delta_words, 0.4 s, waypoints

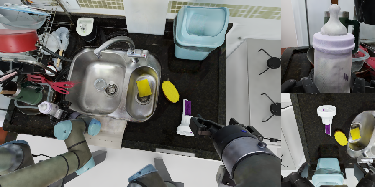R 179 460 38, 7 88 46, -99 0 16, 88. L -539 825 128, -89 30 35, 36 0 93, 63. Camera 887, -6 97 24, 100 6 0

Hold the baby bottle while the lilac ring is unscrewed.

L right 5 up 18 near 4 tipaway 0 close 40
